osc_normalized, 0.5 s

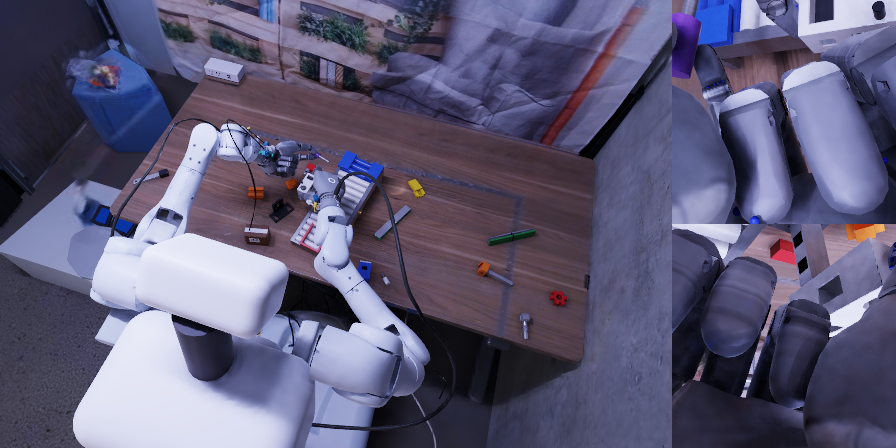R 543 105 116, 21 48 -85, -97 19 -13, 59, tips -56 -130 242, -55 -205 242, -19 -135 144, 4 -133 146, 21 -137 140. L 633 121 165, 28 -95 -10, 1 11 -99, 11, tips -76 156 213, -77 177 215, -35 142 114, -14 142 110, 7 145 107. Camera -170 -242 1221, 48 18 -86, 34 -94 0

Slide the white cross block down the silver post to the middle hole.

[0.005, -0.002, -0.032, 0.000, 0.000, 0.000, 0.68, 0.000, 0.000, 0.000, 0.000, 0.000, 0.000, 0.000, 0.000, 0.000, 0.000, 0.000, 0.000, 0.000, 0.000, 0.000, 0.000, 0.000, 0.000, 0.000, 0.000, 0.000, 1.00, 0.000, 0.000, 0.000, 0.000, 0.000, 0.000, 0.000, 0.000, 0.000, 0.000, 0.000, 0.000, 0.000, 0.000, 0.000]
